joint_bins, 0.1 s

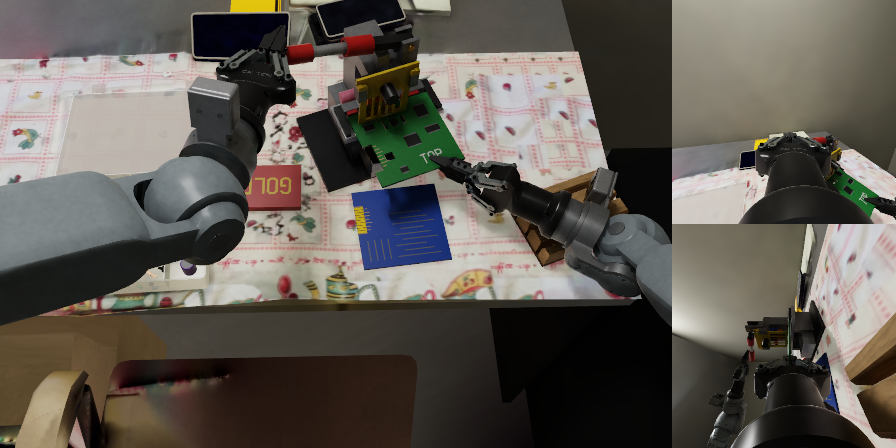R joints -9 44 -53 55 137 -36 -48, 628 -167 84, 54 84 1, 1 0 -100, 4. L joints 141 54 -92 -100 -99 -18 -43, 706 38 274, 94 -30 -18, -30 -95 0, 3. Camera 111 13 876, 47 -3 -88, -7 -100 0

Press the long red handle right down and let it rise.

133 128 118 127 133 130 125 0 128 128 128 128 128 128 128 8
